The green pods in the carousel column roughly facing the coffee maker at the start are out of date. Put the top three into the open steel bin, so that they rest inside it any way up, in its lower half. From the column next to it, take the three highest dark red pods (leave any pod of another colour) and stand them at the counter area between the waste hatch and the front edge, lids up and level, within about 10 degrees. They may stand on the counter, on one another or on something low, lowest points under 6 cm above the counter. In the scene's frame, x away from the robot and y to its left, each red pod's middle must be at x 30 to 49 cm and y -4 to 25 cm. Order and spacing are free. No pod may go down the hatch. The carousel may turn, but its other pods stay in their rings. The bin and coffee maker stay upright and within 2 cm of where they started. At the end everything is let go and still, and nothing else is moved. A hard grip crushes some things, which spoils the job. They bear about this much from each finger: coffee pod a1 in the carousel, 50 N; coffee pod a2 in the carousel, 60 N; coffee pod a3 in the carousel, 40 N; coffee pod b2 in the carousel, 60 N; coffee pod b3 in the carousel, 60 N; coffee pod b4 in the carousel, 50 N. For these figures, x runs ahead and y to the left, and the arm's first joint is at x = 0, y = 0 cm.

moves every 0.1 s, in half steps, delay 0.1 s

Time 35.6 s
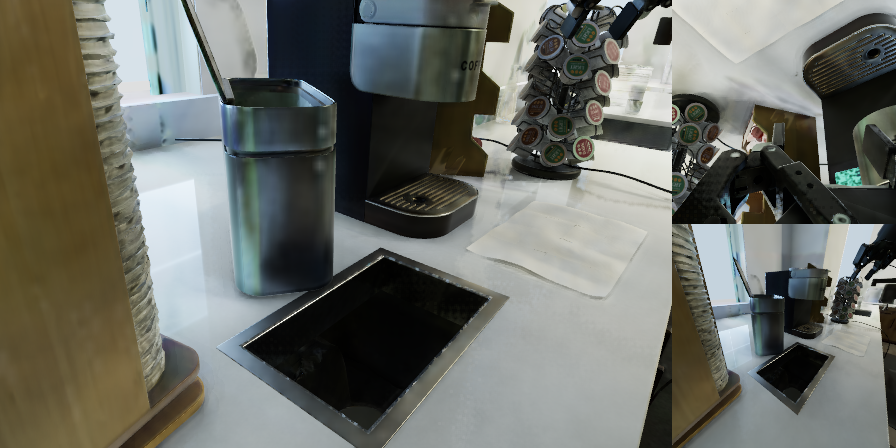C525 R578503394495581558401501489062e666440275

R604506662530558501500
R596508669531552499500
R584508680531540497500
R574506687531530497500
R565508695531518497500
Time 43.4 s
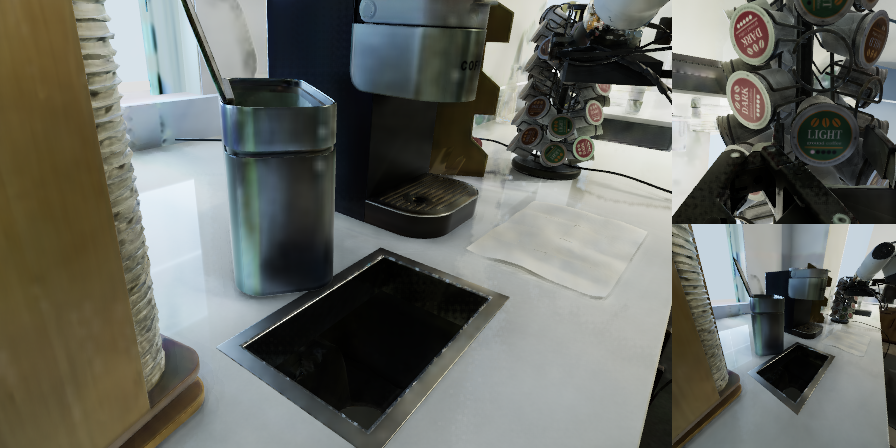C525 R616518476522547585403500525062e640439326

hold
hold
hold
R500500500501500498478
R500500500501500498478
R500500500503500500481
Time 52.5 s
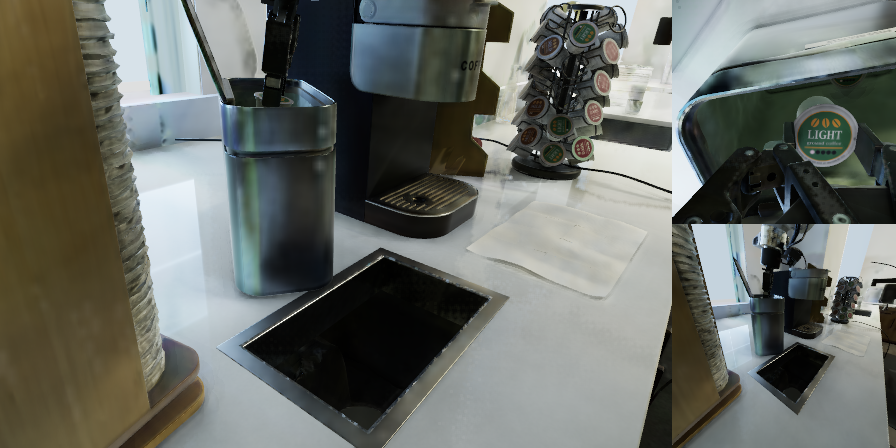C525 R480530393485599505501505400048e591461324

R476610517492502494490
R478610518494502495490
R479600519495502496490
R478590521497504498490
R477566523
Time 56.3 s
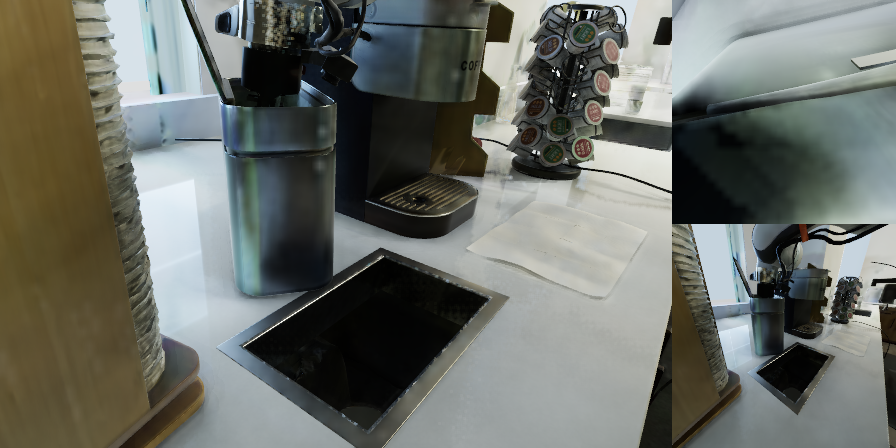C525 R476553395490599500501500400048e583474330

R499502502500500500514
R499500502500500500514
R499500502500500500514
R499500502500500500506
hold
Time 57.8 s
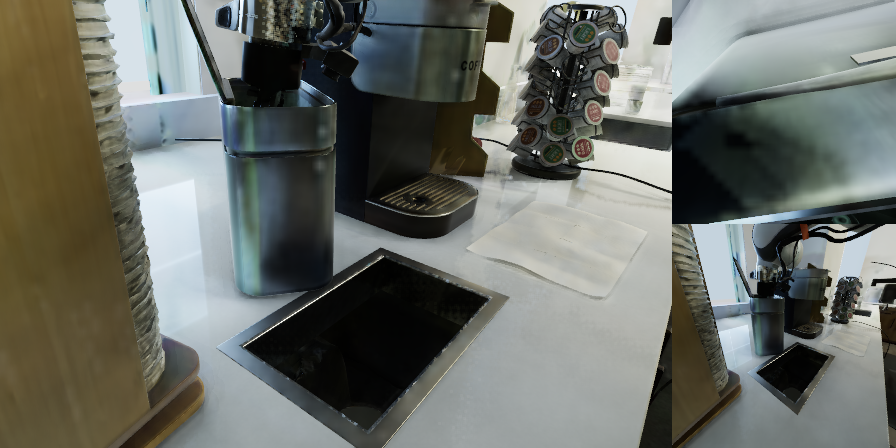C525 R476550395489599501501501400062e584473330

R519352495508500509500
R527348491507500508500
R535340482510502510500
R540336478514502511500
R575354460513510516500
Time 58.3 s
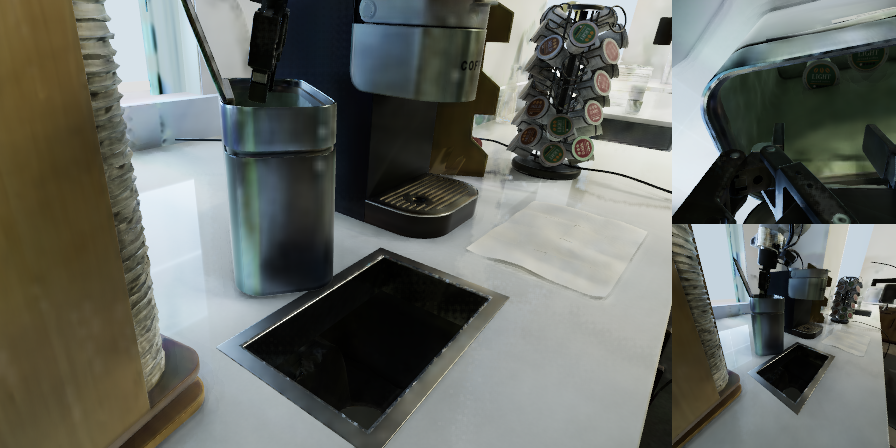C525 R476519397479597510499510401062e593460325

R605372446513516523500
R647420428507530523500
R684464411498540522500
R717520395489550514500
R739582384479556507500
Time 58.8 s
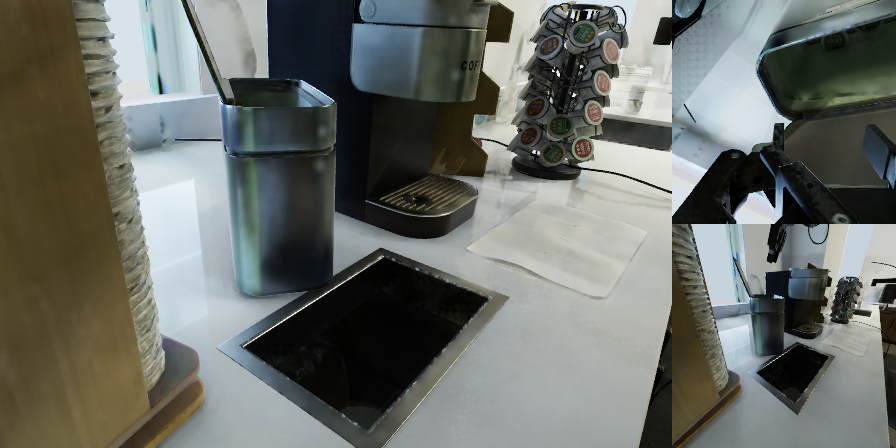C525 R491485393462589527476519405062e617442313

R745632379474560500500
R741656378473560499500
R725644391479562501500
R706604411487562507500
R685548451498564516500
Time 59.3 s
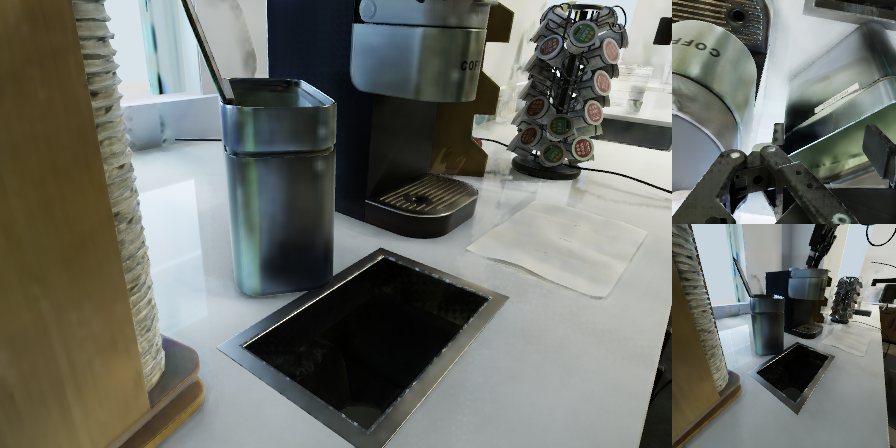C525 R530500379472591529439506421062e652435301

R670510482505566519500
R658496514511568519500
R647496533515570517500
R635500559519572515500
R625502577521572512500
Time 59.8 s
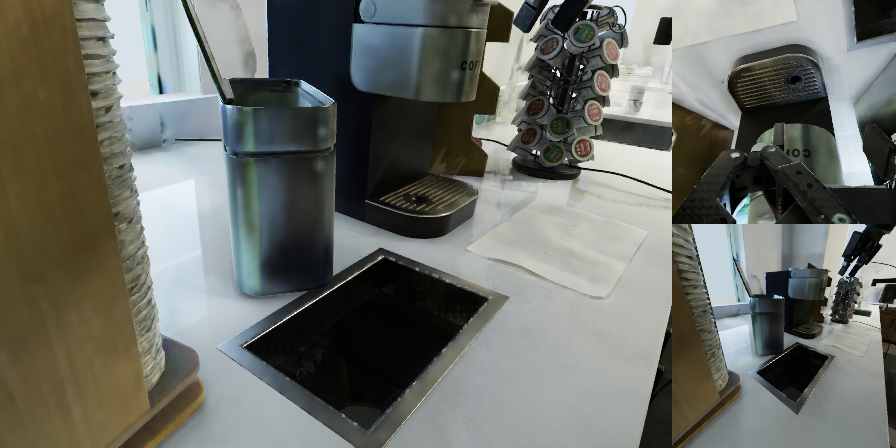C525 R556502380478588542413501451062e670438288

R618502596524572509500
R612500613526572506500
R611496630527570504500
R609492643530566501500
R602486658530558498500
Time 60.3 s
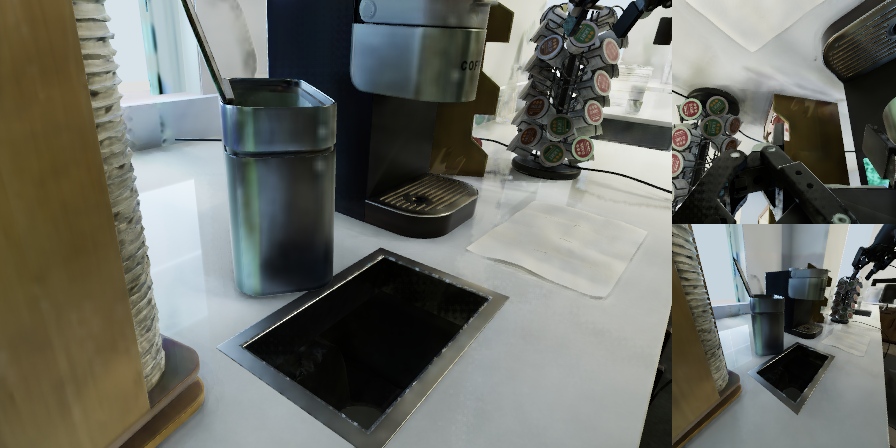C525 R582502401499579562400500499062e665439278

R594480667528552497500
R581468677527540496500
R572460685528530494500
R563456691526520493500
R559456693526512493500
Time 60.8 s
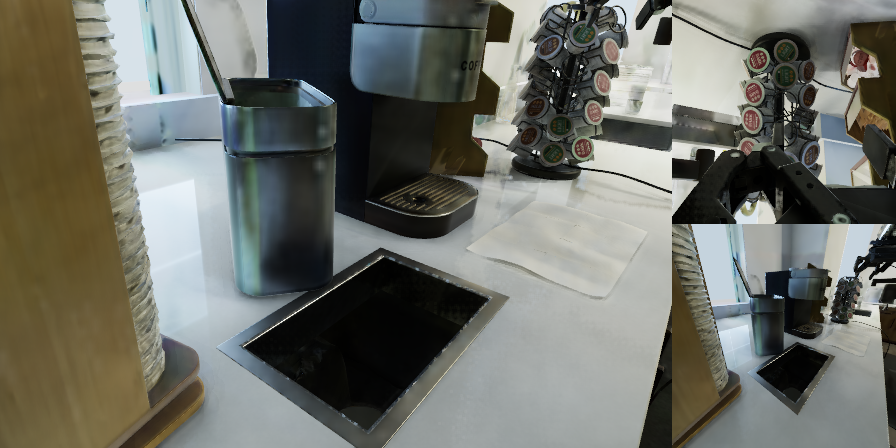C525 R601498429518566573403500524062e653436285

R550470684523508493500
R547484678521506493500
R537506662518504494500
R531520650517502495500
R520528629514502496500
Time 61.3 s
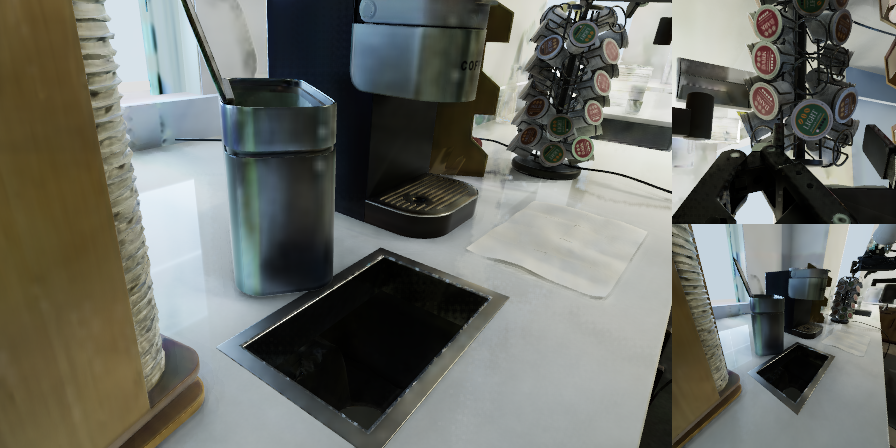C525 R611496456523555580404500528062e645434301

R515528609511500496500
R507520585508500499500
R503510567506500499500
R501500547
R501492534
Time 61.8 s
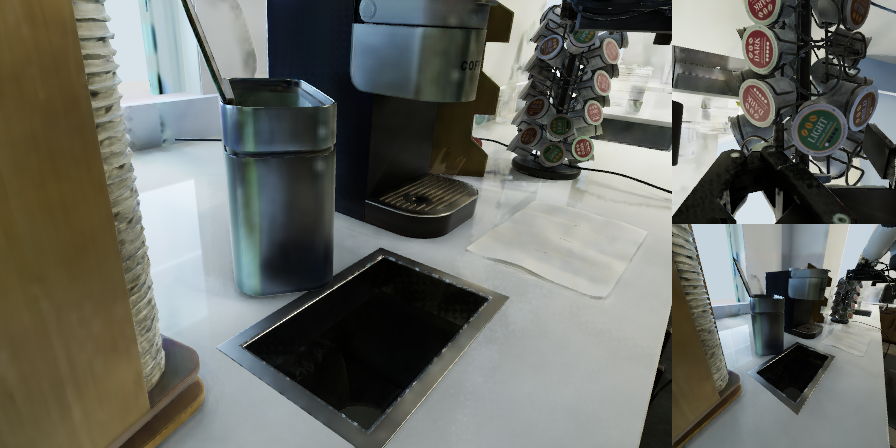C525 R614501468524552582404500528062e642435313

R500490526
R503490522
R501492521
R501494521
R501496518
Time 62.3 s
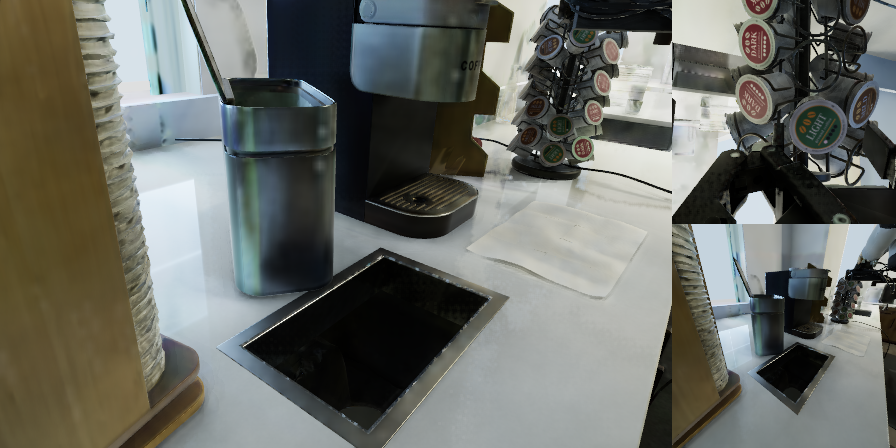C525 R614500469525551582404500528062e641436315

R500500516
R498500509
hold
hold
R498498496
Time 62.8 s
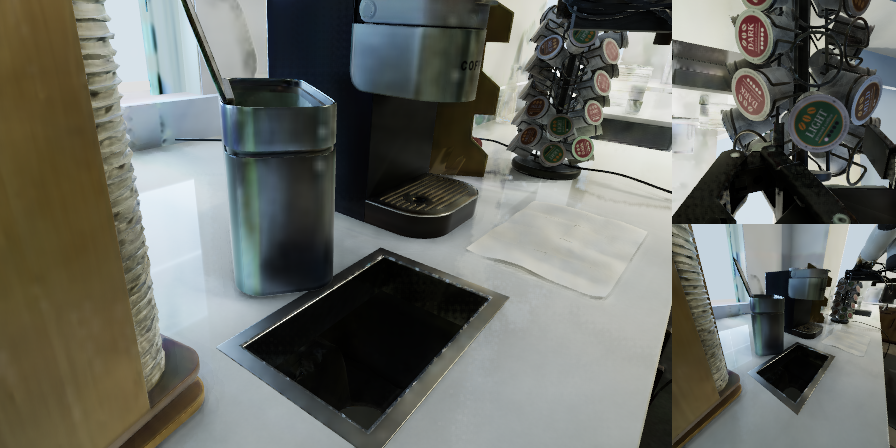C525 R614500472524551583404500528062e641436317

R499500494
R501500496
R502500497
R502500497
R502500497
R501500496
R501500496
R501500496
R501500496
R502500497
R502500497
R502500497
R502500497
R506506505503500500500
R510512516506500499500
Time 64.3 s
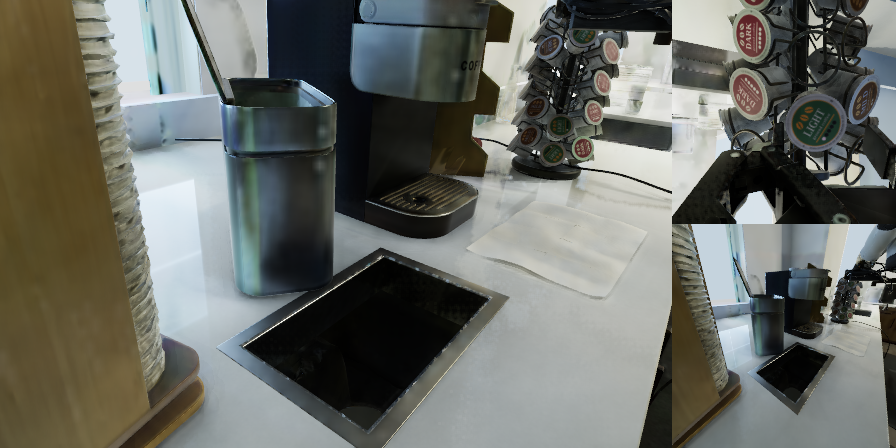C525 R614500472524550583404500528062e641436317

R511516522
R509520527
R503520528
R500516528
R497508526
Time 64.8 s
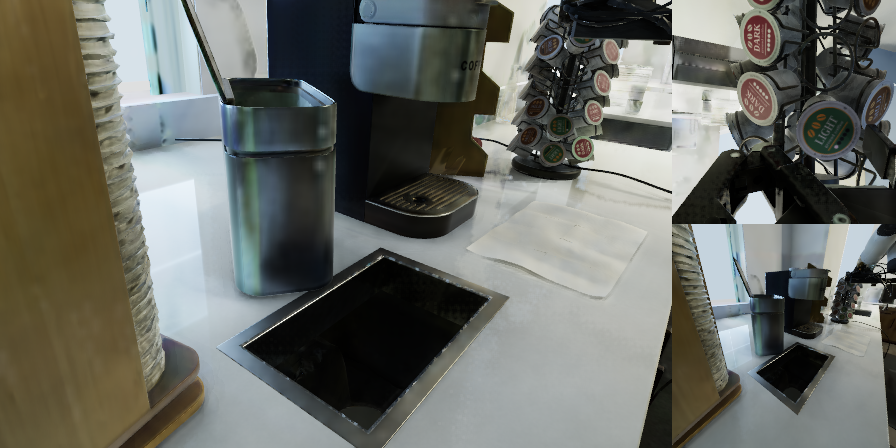C525 R616503473526548584404501529062e641436318

R496504525
R494502523
R494502521
R494502521
R494502521
R495502519
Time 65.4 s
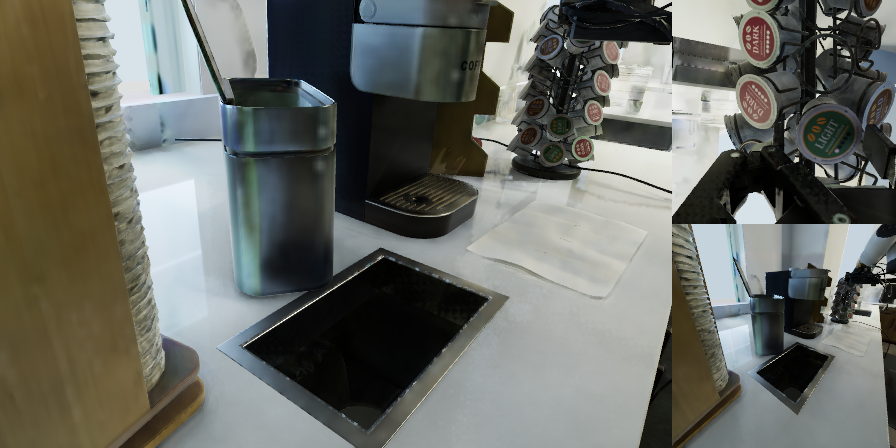C525 R616503474525548584404500529062e641437319

R496502515
R497502507
R496500502
hold
R498498496
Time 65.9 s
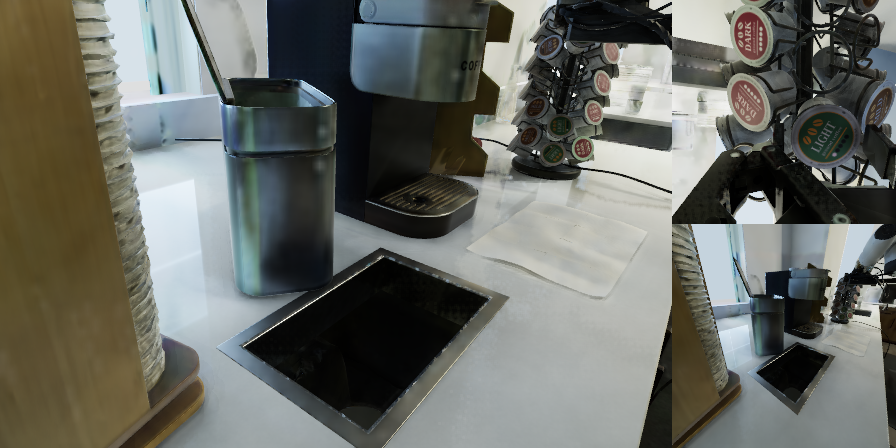C525 R615503476524548584404500528062e640437321

R501498496
R502498497
R504498495
R502498497
R501498496
R501498496
R501498496
R501498496
R502498497
R502498497
R502500497
R502500497
R502502497
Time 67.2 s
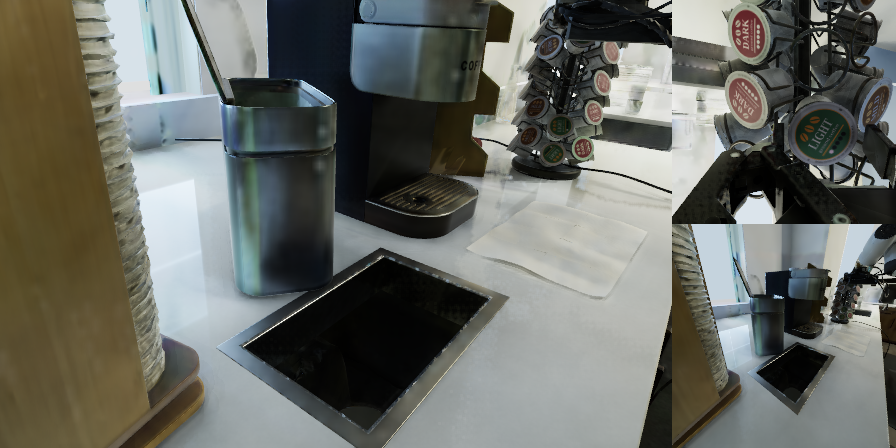C525 R615503476524548584404499528062e640437321

R502502497
R502502497500500497478
R502502497500500497478
R502502497500500497480
R501502496500500500489
R501504498500500500491
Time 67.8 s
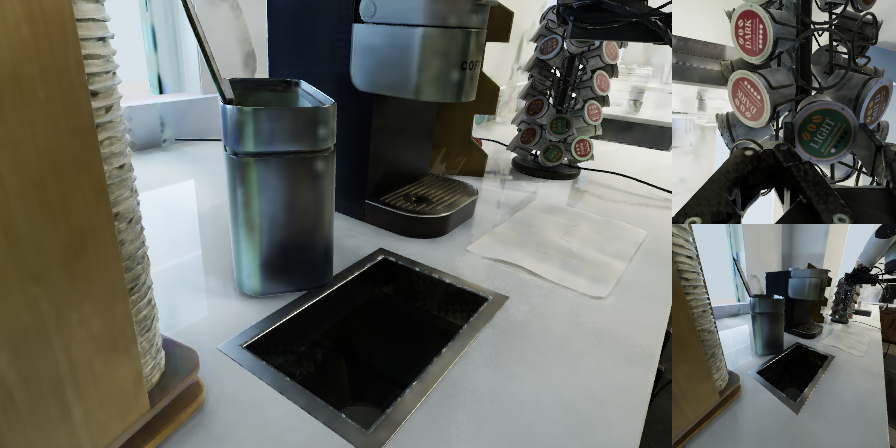C525 R615503476524548584404500528049e640437321

R501504498500500500491
R501504498500500500491
hold
hold
hold
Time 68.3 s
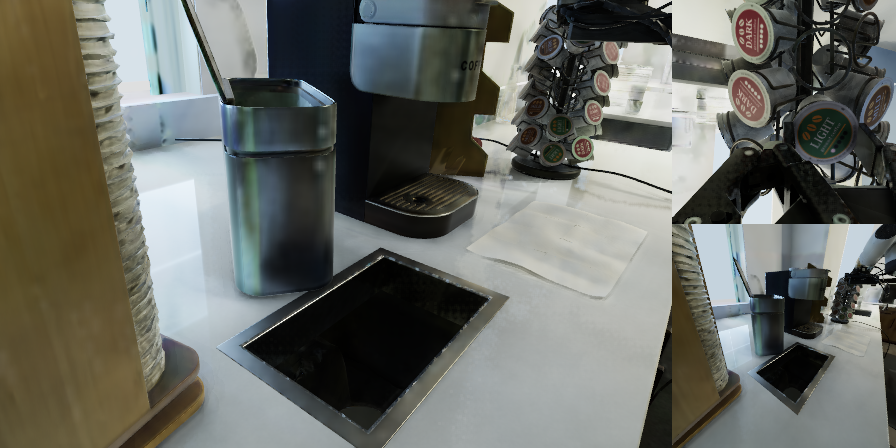C525 R616503476524548584404500527049e640437321

hold
hold
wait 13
R493498497500504500490
R488494493500510500490
R478492498500520500490
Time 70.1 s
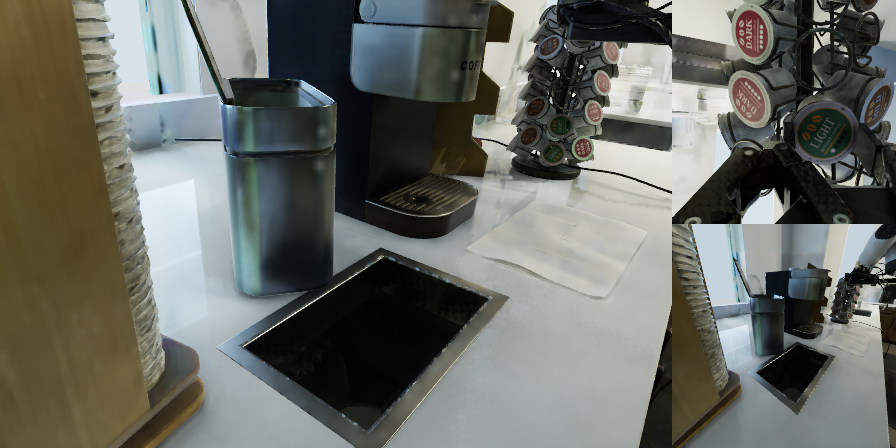C525 R616503476525547584404500529049e640437321

R468492502499528502490
R460494512499532502490
R454496522499534502490
R454498535498534503490
R458500543499532504490
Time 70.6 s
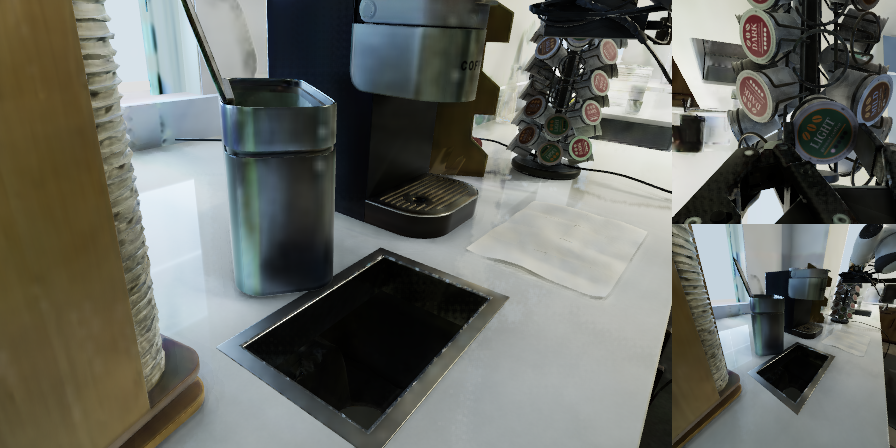C525 R612501474542547578411501546049e637438322

R462502544499526504490
R468502543499522504490
R472498532499514504490
R474492520499508504490
R472486506
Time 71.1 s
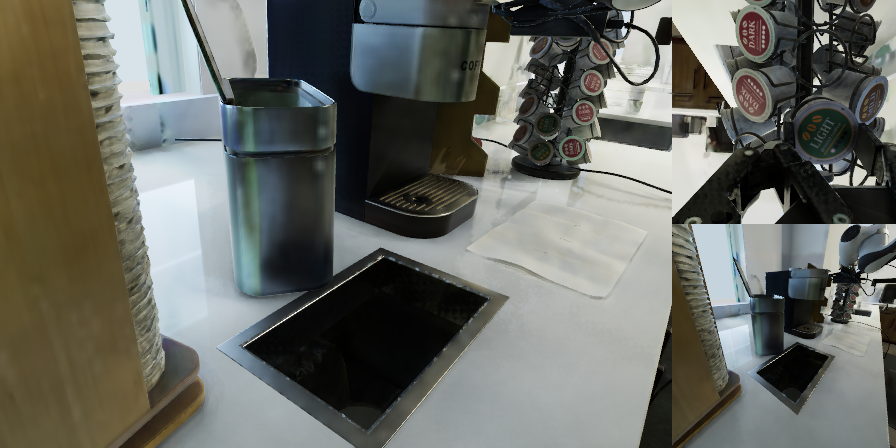C525 R608501477550547573417501556049e632441328

R469480493499500504490
R467472484
R463468476499498504490
R470466473
R477468474498498503490
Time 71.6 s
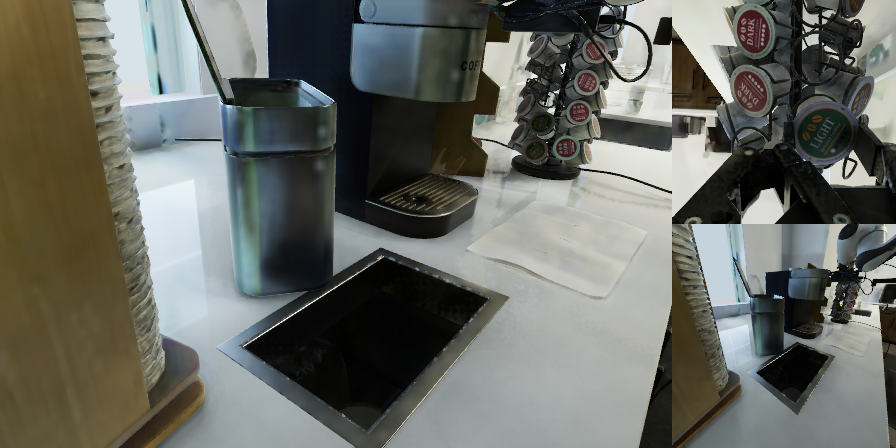C525 R603499474549547573417500556049e632440327

R488474483
R496478489
R499482494
R498484499
R497484500
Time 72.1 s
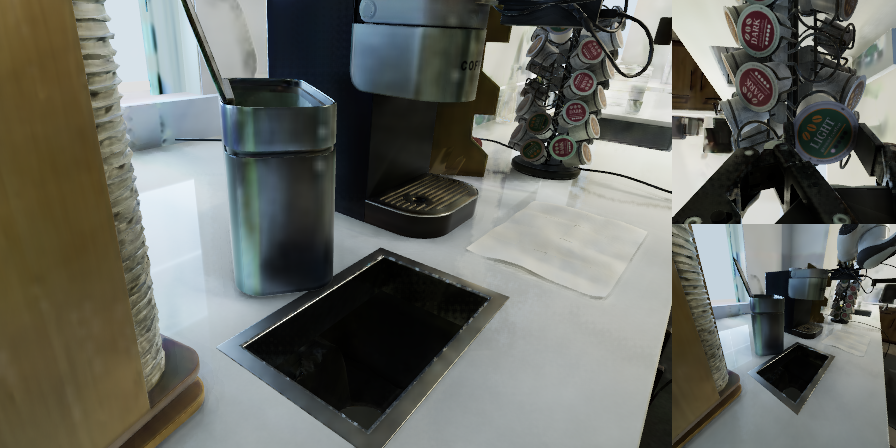C525 R602498472548547574417500555049e632440325

R497482500
R497482500
R498484503
R498490506
R499496507
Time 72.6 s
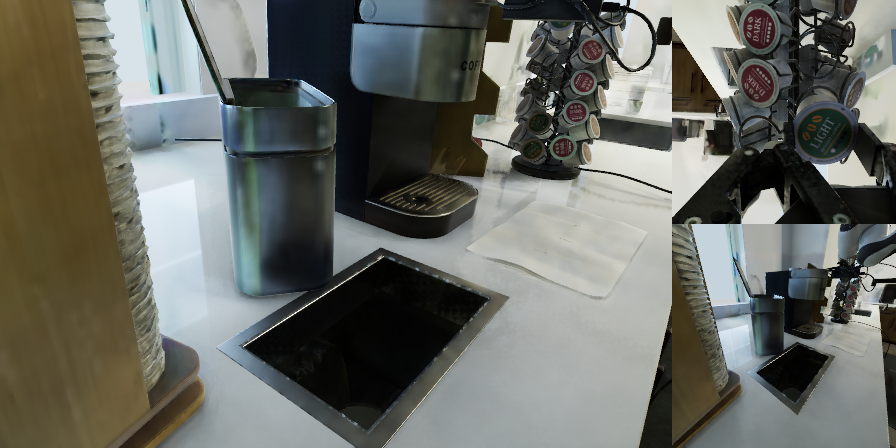C525 R602496471548548573417500555049e633439324

R499500507
R499504507
R498504506
R498504506
R496504505
R496504505
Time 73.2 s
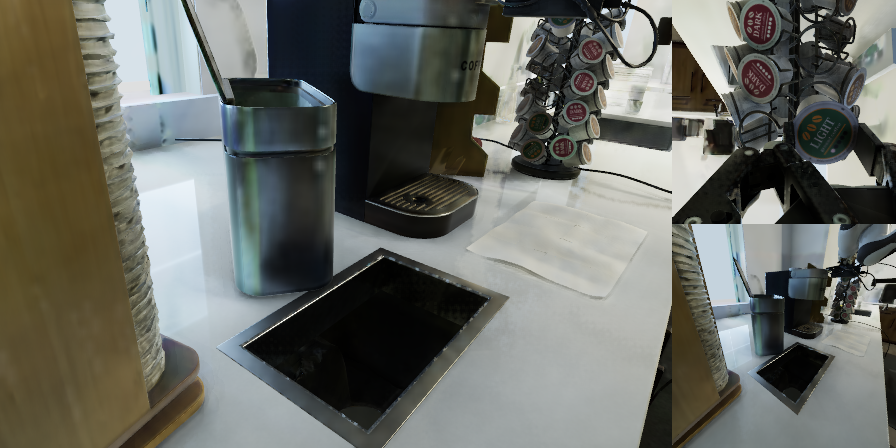C525 R602496471548548573417500555049e633439324

R498502503
hold
hold
hold
hold
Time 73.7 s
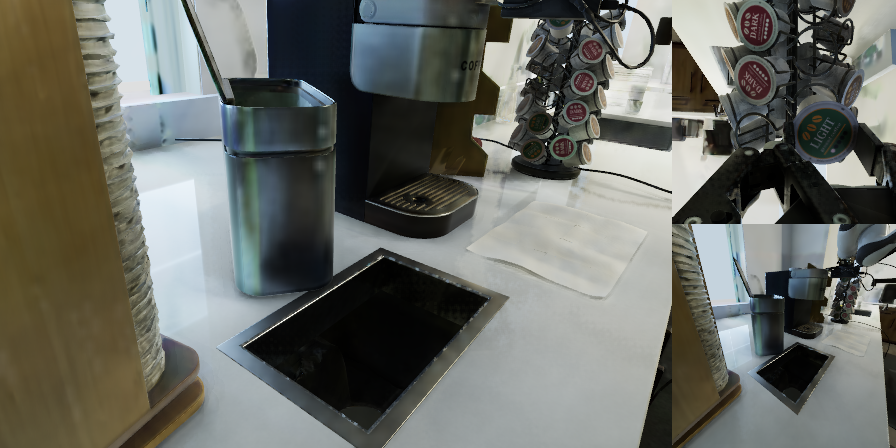C525 R602496472548548573417500555049e632439324

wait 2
R489492476496496502490
R475484452492494504490
R462482403485486509490
R456482363481480511490
R465500323478474511490
R476516299477468513490
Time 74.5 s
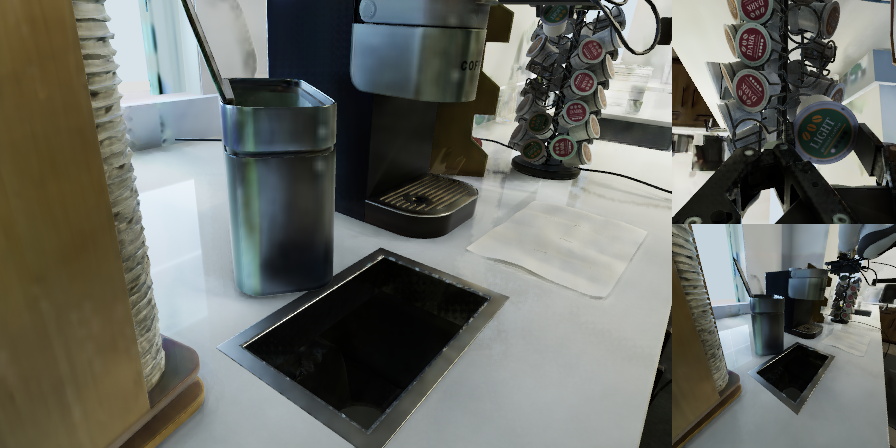C525 R593494460541557571413501550049e636437316

R483532287476462511490
R487540285476460511490
R479538286476452511490
R468536290476448511490
R452528300474440510490
